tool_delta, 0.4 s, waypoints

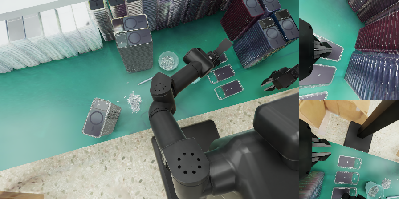R 587 851 250, -22 97 -14, -52 0 85, 19. L 380 937 445, 50 73 46, 68 0 -73, 2. Camera 968, 0 98 21, 100 0 0

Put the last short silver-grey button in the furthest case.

R500501500500500500501 L495500506500500500498
